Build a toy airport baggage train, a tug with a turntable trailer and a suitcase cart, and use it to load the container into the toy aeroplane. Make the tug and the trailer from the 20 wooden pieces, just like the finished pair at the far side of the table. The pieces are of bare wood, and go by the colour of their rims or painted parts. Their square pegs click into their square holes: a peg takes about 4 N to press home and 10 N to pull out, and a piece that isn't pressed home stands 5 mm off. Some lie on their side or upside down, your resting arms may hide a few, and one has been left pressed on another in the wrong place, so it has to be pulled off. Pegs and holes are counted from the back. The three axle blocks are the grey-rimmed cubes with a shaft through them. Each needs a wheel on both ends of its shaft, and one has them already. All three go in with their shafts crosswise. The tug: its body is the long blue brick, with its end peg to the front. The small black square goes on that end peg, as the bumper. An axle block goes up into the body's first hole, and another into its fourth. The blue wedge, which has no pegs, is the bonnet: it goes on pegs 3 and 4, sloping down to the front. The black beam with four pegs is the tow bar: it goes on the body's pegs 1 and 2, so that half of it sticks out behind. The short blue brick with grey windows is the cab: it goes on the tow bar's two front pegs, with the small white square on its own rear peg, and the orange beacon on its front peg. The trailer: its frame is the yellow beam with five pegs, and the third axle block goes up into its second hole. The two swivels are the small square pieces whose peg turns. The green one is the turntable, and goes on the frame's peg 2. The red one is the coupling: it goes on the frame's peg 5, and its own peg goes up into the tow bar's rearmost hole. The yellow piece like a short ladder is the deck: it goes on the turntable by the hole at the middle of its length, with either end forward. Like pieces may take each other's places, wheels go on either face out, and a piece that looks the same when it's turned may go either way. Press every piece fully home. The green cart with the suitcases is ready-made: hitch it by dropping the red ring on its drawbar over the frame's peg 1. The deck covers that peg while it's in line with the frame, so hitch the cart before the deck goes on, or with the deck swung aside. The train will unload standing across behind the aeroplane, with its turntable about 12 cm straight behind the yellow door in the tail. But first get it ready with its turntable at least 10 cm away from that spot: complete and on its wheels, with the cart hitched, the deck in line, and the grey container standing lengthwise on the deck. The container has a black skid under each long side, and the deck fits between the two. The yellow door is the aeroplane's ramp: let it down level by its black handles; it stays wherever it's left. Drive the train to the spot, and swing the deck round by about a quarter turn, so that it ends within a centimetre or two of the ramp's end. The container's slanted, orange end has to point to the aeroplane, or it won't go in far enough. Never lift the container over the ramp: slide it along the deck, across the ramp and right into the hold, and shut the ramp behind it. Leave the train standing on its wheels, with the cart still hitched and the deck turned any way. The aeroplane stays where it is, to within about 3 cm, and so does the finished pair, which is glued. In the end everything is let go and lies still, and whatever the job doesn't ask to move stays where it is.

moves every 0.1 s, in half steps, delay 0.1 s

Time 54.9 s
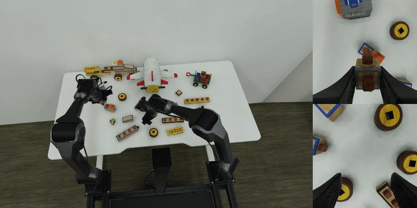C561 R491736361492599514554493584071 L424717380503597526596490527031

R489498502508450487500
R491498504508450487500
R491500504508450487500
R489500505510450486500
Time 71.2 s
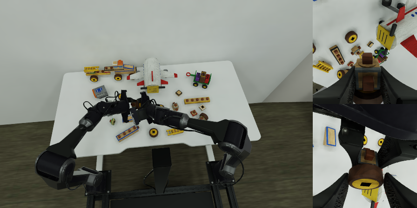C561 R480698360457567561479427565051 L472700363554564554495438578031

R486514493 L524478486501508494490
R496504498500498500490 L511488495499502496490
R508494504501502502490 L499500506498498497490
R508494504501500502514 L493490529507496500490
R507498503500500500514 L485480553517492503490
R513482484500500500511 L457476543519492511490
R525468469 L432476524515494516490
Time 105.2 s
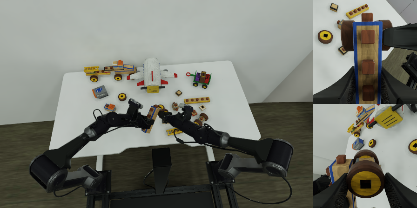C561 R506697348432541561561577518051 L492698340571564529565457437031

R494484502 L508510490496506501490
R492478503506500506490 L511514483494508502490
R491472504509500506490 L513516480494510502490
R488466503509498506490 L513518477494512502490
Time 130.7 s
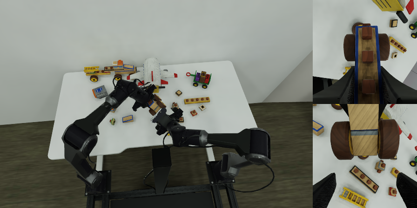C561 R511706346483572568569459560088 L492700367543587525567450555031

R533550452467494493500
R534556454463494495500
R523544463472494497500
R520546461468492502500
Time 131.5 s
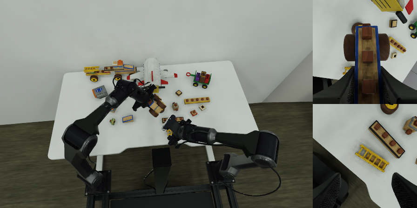C561 R523724333485594532566485574065 L492700367543586525567450555031

R515508509480502542495
R521476532498502544500
R525452546509502542500
R515454538513502530500
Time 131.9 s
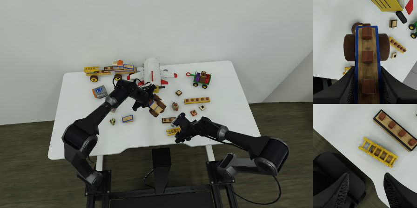C561 R529725334468592521568508573051 L492700367543586525567450555031

R515444533518496524500
R519434533523494521500
R524432532524490518500
R519428533523480513500
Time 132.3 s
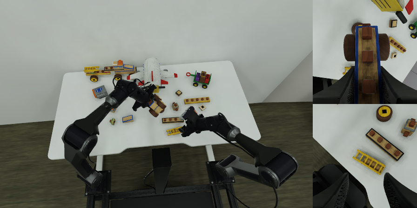C561 R533717340455585528567511574051 L492700367543586525567450555031

R514420539525470510500
R505434533523474506500
R498458547514472500500
R494482567506470494500
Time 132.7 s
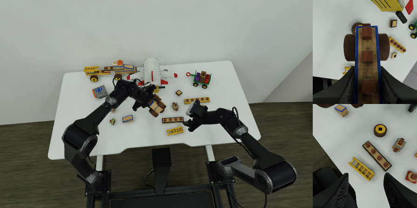C561 R536708345448580530556505583051 L492700367543586525567450555031

R493490562503474493500
R494506567501484494500
R494516571498492494500
R496524582498498494500
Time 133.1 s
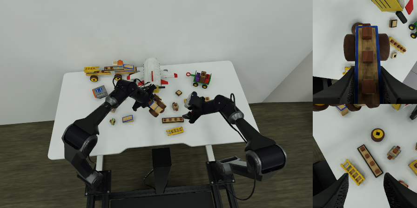C561 R536708355448582523546504589051 L492700367543586525567450555031

R496516560
R499520560502502496500
R500526572503506493500
R502532587503510493500
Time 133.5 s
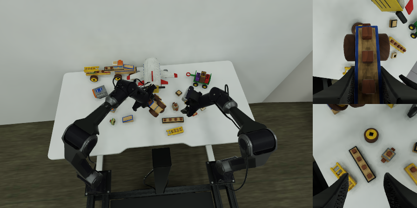C561 R535714366451585519546507588051 L493700367543586525567450555031

R503522565504508495500
R504524564505512497500
R504528572505514497500
R506536585504516495500
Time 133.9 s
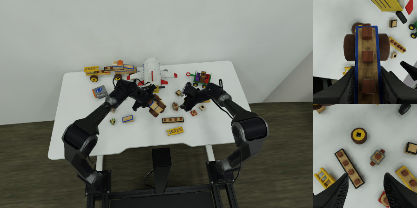C561 R535720375454586521551507586051 L493700367543586525567450555031

R504524564505512497500
R506524563505514497500
R506530570508518497500
R507538584508522497500
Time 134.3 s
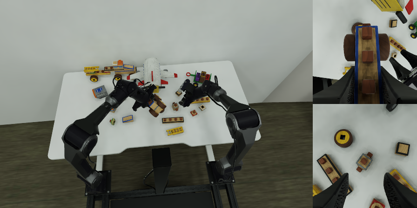C561 R535726383457587523556506582051 L493700367543586525567450555031

R507524565508516497500
R508524562508516497500
R509524561509516499500
R509526564509516499500
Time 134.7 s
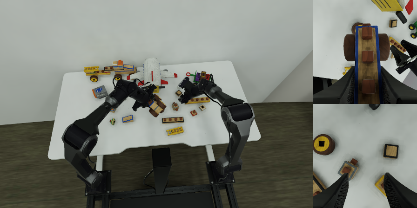C561 R536732392461588527564505577051 L493700367543586525567450555031

R508522559509516499500
R504508543507512500500
R505504537509510499500
R504504536509508499500
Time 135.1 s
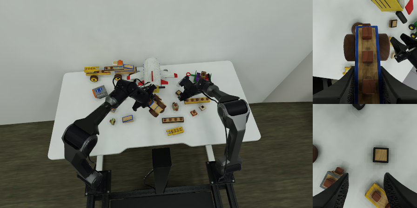C561 R537737399463588530569504572050 L493700367543586525567450555031

R504504536509508499500
R505504533507506500500
R504502531507506500500
R504500531509506499500
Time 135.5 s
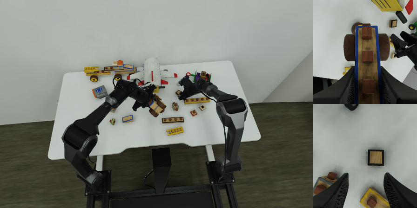C561 R537740402465588532572504570050 L493700367543586525567450555031

R505500530509508499500
R504498528509506499500
R502496525507504500500
R502492521507502500500
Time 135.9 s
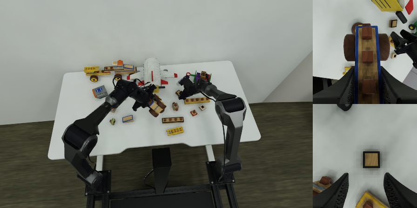C561 R538742404466588533574503568050 L493700367543586525567450555031

R502490518507502500500
R501488516506502498500
R501488516506502498500
R501490516507502500500
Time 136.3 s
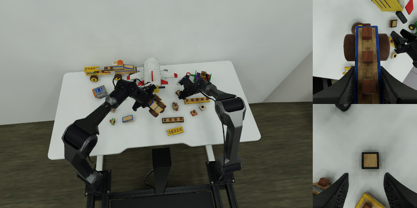C561 R538742405466588534574503567050 L493700367543586525567450555031

R499492510506500498500
R500494507
R499496503
R498496501
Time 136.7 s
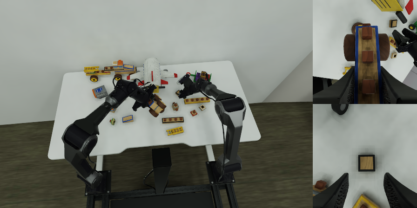C561 R538741406467587536575501567050 L493700367543586525567450555031

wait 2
R490512507
R484524513501498502500
R482530517
R485526510
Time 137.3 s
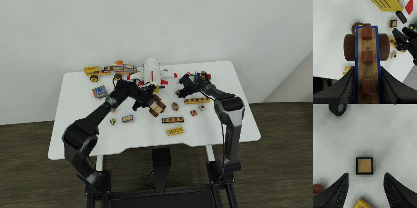C561 R538743408467587537574500567050 L493700367543586525567450555031

R486522507
R487518506
R487518506
R487518506
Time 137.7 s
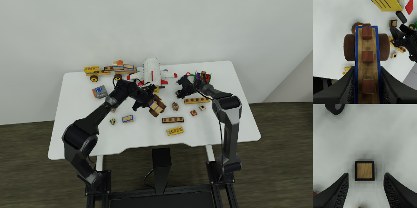C561 R536747410467587537574500567050 L493700367543586525567450555031

R487516506
R487516506
R489514505
R491510501
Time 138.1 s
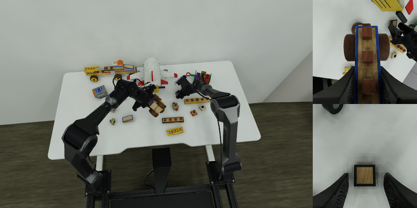C561 R536749411467587537574500567050 L493700367543586525567450555031

R493506500
R494504499
R494502499
R494504499498500501460
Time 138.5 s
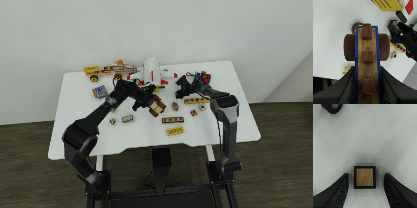C561 R535749411467587537574500567050 L493700367543586525567450555031

R494504499498500501460
R494502499498500501465
R498502497498500501471
R498502497498500501471
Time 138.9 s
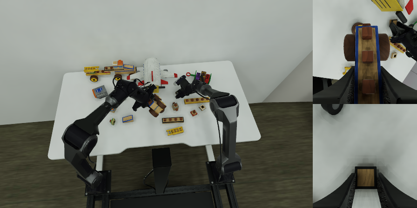C561 R535749411466587537574500567030 L493700367543586525567450555031

R498502497498500501471
R498502497
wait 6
R499500498 L491490497509500506490
R500500500 L481478493518502509490
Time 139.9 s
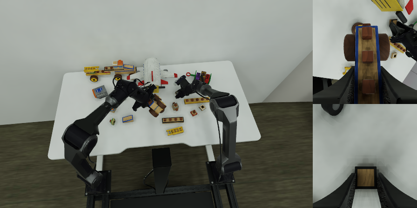C561 R535749411466586537574500567030 L493700367543586525567450555031

L466478492530504516490
L455482494539504522490
L450488497543508525490
L452490500543510525490
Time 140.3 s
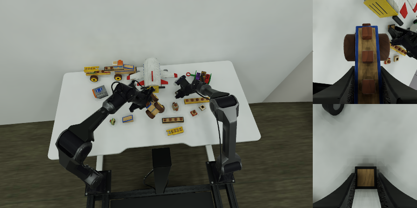C561 R534749411466587537574501567030 L488697365536586536573449546031

L457492504543514522490
L461490507545516521490
R503470501503500501490 L467492508543518517490
R503440498 L472492509543520517490
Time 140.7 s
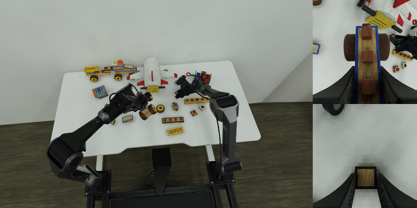C561 R534749411466587536574501567030 L481697364529579554583452527031

R504438499 L482492509532516512490
R498430482499502506490 L487494509528516510490
R490428466495502511490 L488496508525518510490
R484426451490500514490 L486498507527520511490
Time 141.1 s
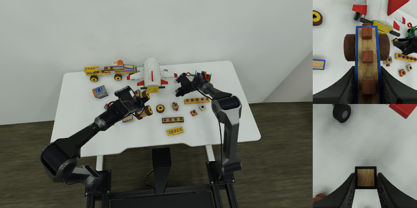C561 R534741409464587535574503568030 L478697364528573562588454514031

R488448460491500511490 L490496507520514508490
R483460449486500512490 L491498508520516508490
R480468434480502513490 L490500507523518509490
R475466418474502515490 L488504508525522512490
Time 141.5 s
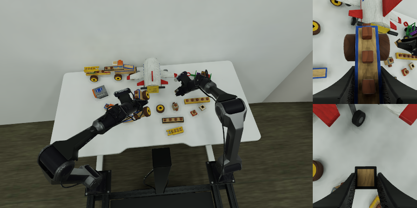C561 R531733402459586529573511568030 L477698364531569566590457503031

R481472438480502513490 L492502506521518510490
R480472437480502513490 L493504504520520508490
R478474431477502515490 L494506502521522510490
R473472419472502516490 L493512500522526512490
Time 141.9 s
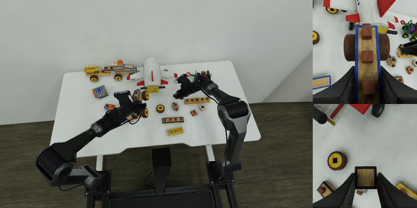C561 R528728391453586519572525565030 L475700365534564569592462491031

R471468413471502517490 L487520499520528516490
R470466412469502518490 L482528495517528518490
R471466416471502517490 L480532492515526519490
R468460418470504520490 L497516492515524509490
